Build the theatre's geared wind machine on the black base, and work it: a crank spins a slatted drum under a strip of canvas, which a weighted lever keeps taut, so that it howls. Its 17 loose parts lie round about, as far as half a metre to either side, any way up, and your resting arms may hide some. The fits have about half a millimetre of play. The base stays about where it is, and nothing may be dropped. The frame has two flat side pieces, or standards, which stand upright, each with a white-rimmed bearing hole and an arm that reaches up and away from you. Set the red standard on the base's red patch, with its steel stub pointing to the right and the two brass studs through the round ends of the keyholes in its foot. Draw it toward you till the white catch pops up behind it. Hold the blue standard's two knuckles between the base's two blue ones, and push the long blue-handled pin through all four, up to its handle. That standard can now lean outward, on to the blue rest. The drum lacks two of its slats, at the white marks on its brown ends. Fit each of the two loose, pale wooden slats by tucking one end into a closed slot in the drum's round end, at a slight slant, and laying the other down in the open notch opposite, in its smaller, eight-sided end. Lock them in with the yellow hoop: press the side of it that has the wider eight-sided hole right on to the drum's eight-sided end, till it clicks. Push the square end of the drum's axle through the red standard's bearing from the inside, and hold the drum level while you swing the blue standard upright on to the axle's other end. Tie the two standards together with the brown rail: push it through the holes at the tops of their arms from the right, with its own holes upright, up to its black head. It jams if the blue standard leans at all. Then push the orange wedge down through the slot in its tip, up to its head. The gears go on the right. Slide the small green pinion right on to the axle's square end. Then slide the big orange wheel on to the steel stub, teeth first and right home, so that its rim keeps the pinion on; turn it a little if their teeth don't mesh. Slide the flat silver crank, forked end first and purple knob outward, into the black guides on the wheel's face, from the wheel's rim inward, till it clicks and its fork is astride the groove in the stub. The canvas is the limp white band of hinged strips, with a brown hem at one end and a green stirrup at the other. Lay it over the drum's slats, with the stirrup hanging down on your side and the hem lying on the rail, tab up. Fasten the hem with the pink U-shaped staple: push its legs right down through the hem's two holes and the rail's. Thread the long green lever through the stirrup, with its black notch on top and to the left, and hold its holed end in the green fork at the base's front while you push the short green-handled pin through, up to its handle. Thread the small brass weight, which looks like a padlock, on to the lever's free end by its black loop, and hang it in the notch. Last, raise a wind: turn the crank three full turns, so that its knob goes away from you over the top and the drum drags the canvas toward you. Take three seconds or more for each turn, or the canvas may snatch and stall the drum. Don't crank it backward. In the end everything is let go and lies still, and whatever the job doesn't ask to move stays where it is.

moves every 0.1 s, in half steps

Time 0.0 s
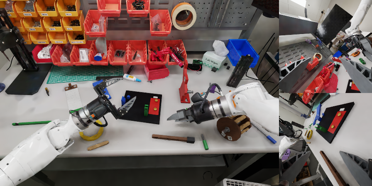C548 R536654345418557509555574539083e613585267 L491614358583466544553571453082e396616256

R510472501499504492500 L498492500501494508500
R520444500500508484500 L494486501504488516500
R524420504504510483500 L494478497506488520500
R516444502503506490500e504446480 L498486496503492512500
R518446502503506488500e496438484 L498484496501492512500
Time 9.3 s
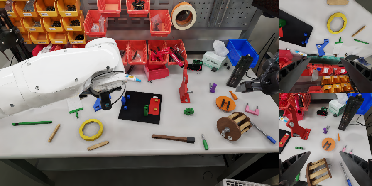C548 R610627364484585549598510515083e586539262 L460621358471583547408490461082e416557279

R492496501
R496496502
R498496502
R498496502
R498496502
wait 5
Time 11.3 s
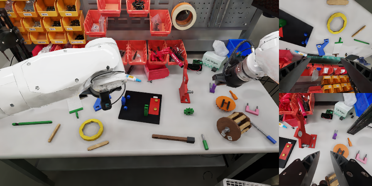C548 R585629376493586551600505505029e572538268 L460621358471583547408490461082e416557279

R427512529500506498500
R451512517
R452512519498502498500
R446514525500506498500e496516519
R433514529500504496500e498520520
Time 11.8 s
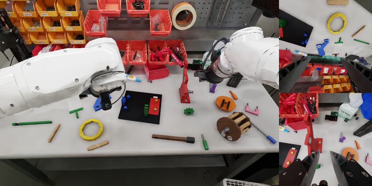C548 R571631382498586551600502500029e566540272 L460621358471583547408490461082e416557279

R448512519
R464510518498504500500
R467512515
R463510516500502498500e512518515
R473510511e525518512
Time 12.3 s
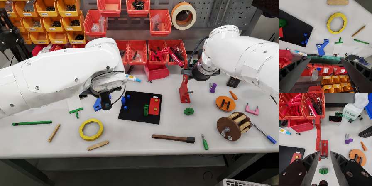C548 R562632387501586551600500497029e565544275 L460621358471583547408490461082e416557279

R475508509498502502500
R486508505
R484506506e517514508
R486506505500502500500e525516510
R484508506
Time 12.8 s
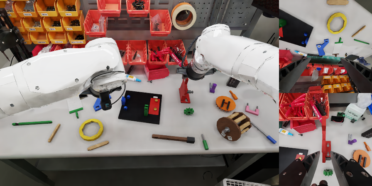C548 R557633388502586550600500495029e569547277 L460621358471583547408490461082e416557279

R489508507
R492506505
R496504500e521514506
R500504500e522512504
R500506498
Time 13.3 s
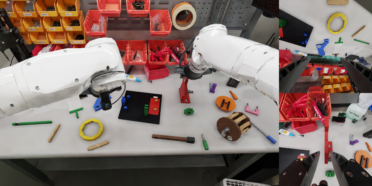C548 R556633389502586550600501495029e571549278 L460621358471583547408490461082e416557279

R504506500
R502504500
R502504500
hold
hold
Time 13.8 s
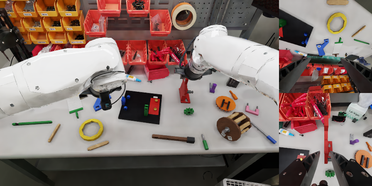C548 R556634389502586550600501495029e571550279 L460621358471583547408490461082e416557279

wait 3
R503518508
R504536516
R504544518
R504542516500502498500e518544522
R502534516e524544520
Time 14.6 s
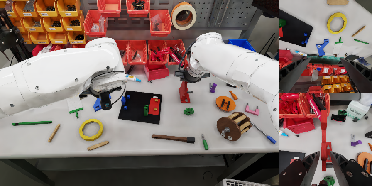C548 R557641393504586551600499494029e572555282 L460621358471583547408490461082e416557279

R493528513
R499516506498500502472
R500506500498500502472
R498500500500500500486
R498498500500500500489
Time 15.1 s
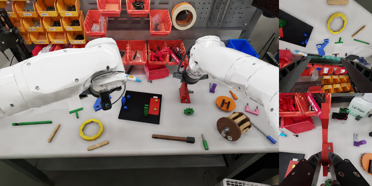C548 R557644394503586550600500494012e574559284 L460621358471583547408490461082e416557279

R498498500500500500489
R498498500500500500489
R498486498
R498472496
R497452490e523488488
R498442484e532482481
R497462490
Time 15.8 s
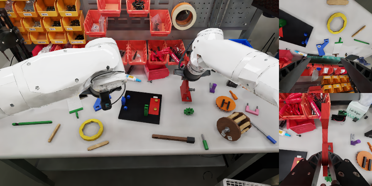C548 R557637392503587550600500494012e577557282 L460621358471583547408490461082e416557279

R502482500
hold
hold
hold
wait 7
R471500491 L516518500498512498460
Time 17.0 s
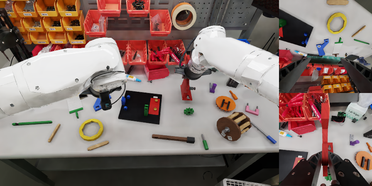C548 R557635391503586550600500493012e577556282 L461622358472583547408490463076e416557279

R442502482500504500490 L532538501497522494460
R423504477 L534548499495524492460
R423504475500502498490e493508507 L534548497495524492460e493494489
R427502475e497516510 L536548496497524492463e495490488
R421508474498502504490 L532546497497524494480
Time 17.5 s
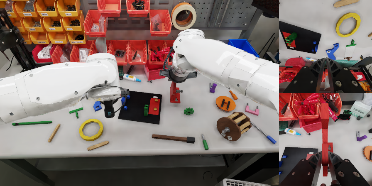C548 R540635386505586551599500489012e574556282 L471632359488586550401496484001e414558278

R427510475498504502490 L532548497497524494500
R425508475498504498490 L534548497497526494500
R425508475e478524518 L536548494497526492500
R423508475500502500490e482530520 L536548496497524492500
R421514474 L534550497499524494500
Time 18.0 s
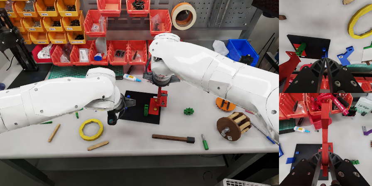C548 R523635381507586550599501485012e568559285 L481644359505586550400502507000e411563278

R423512471498502500490 L534548495499524494500
R452508483 L537554492499526492500
R481506494e501532514 L544558496501530490500
R500506498e516538517 L532548495501522492500
R495512494 L524542498501518494500
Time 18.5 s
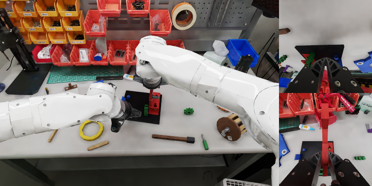C548 R515635379508586550599500484012e566564288 L491656358523584548405509530000e410570280

R498510496 L526538501501518494500
R502506498 L520538500500514496500
Re511534511 L515532505502510498500
Re513540513 L513528505502506498500
R493508495 L506522501
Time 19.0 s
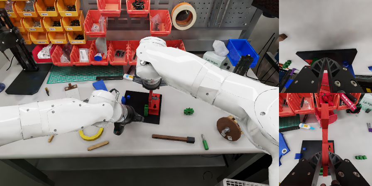C548 R515636378507587550599501484012e567568289 L495663359530583547409511539000e410573282

R502502500 L504516500498502500500
R504498502 L500516500
R502496502e507526507 L498512500
Re507528507 L498510496498500502500
R498504498 L497510494
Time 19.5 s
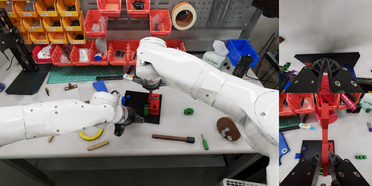C548 R515636378507587550599501484012e568571290 L496666359530583546409511540000e411574283

R504500502 L495514490496500502500
R504498502 L495516488
L495516488
L495516488
L495516488
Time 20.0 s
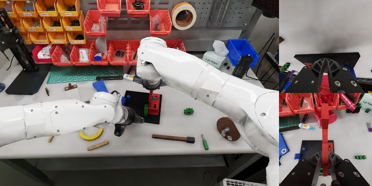C548 R515636378508586550599500484012e568571290 L496666359530583546409511540000e411574283

L495516488
L495516488
L495516488
L495516488
L495516488
R502506502 L495516488
R504512502 L495516488
R502512502 L495516488
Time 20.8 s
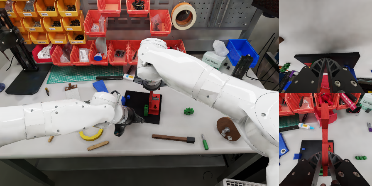C548 R516637378508586550599500485012e569572290 L496666359530583546409511540000e411574283

R502510500 L495516488
R502508500 L495516488
R502508500 L495516488
R502508502 L495516488
R500512502e500516504 L495516488
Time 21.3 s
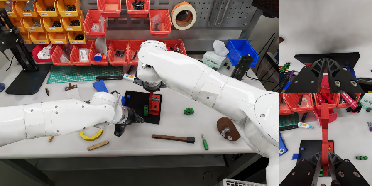C548 R516639378508586550599500485012e569573290 L496666359530583546409511540000e411574283

R500514500e500516504 L495516488
R500514500 L495516488
R500508500 L495516488
R500506500 L495516488
L495516488
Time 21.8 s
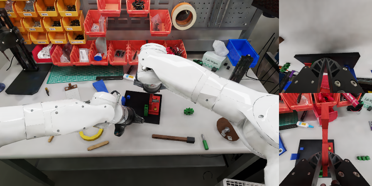C548 R516641378508586550599500484012e569575291 L496666359530583546409511540000e411574283

L495516488
L495516488
L495516488
L495516488
R500500500 L495516488
L495516488
L495516488
L495516488
R500500496 L495516488
R499502492 L495516488
R499502490 L495516488
R497502490 L495516488
R497502490 L495516488
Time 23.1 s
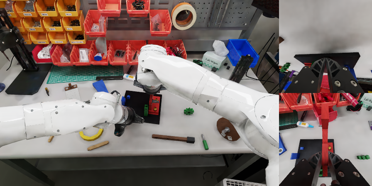C548 R516641377508586550599500484012e570575290 L496666359530583546409511540000e411574283

R497502490 L495516488
R500500500 L495516488
R500500500500500500490 L495516488
L495516488
L495516488
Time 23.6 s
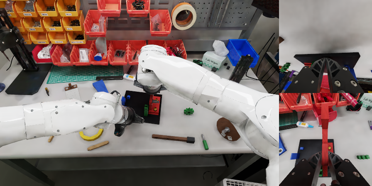C548 R516641377508586550599501484012e570574290 L496666359530583546409511540000e411574283

L495516488
L495516488
R498500498 L495516488
R496502496498500500490 L495516488
R495502494 L495516488
R495502492 L495516488
R493502491 L495516488
R493502491 L495516488
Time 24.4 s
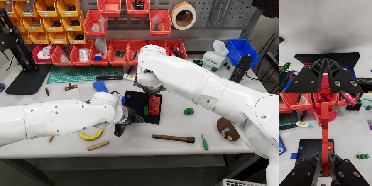C548 R516641377508586550599500483012e570574290 L496666359530583546409511540000e411574283

R493502489 L495516488
R493504489 L495516488
R500500500500500500490 L495516488
L495516488
L495516488
L495516488
R498502502 L495516488
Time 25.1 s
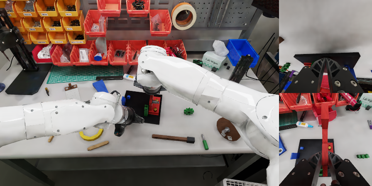C548 R516641377508586550598501483012e570574290 L496666359530583546409511540000e411574283

R498504504498498500490 L495516488
R498504502 L495516488
R498504498498498500490 L495516488
R498504496 L495516488
R496504496498502500490 L495516488
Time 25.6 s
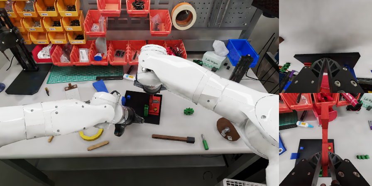C548 R516641377508586550599500484012e570575290 L496666359530583546409511540000e411574283

R495504494 L495516488
R495504492 L495516488
R497504492 L495516488
R497504490 L495516488
R495504490 L495516488
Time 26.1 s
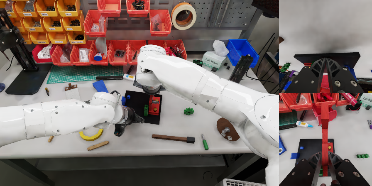C548 R516641377509586550598500483012e570574290 L496666359530583546409511540000e411574283

R495504488 L495516488
R495506488 L495516488
R495506488 L495516488
R495506488 L495516488
R495506490 L495516488
